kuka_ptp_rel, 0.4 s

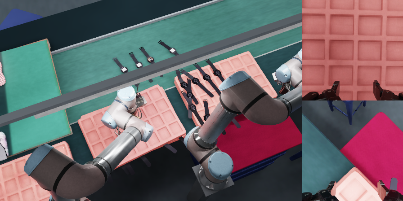R joints 14 -71 98 -117 -90 -120, 270 -841 141, 1 0 -100, -70 71 -1, 76. L joints 37 -82 114 -122 -90 -148, 402 -11 129, 0 0 -100, -100 -9 0, 64. Camera -228 129 1622, 42 -17 -89, -38 -93 0

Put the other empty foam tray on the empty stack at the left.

R: GRIP(76.5)
L: PTP_REL {A1 -0.09, A2 4.23, A3 3.32, A4 -7.90, A5 0.28, A6 -0.13}
L: GRIP(36.4)
